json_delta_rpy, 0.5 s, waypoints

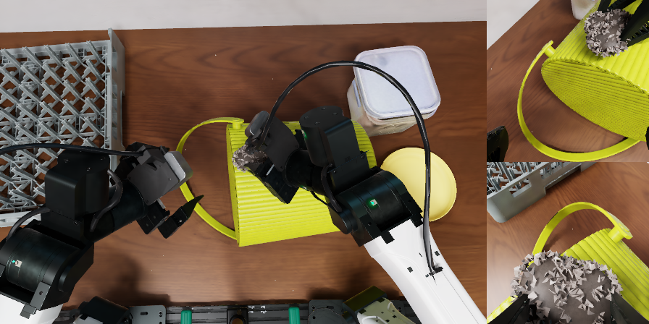R 276 -45 281, 42 62 -66, 82 -58 -3, 44. L 238 82 309, 52 -61 -60, -81 -57 -13, 91. Camera 66 -15 885, 32 -1 -95, -3 -100 0

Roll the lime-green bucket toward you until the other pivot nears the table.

{"right": {"position": {"x": 0.5, "y": -53.1, "z": -29.1}, "rotation": {"roll": -1.0, "pitch": 2.2, "yaw": -1.2}, "grip": 0.41}, "left": {"position": {"x": -3.0, "y": -1.5, "z": -18.3}, "rotation": {"roll": 0.6, "pitch": 2.1, "yaw": -2.6}}}
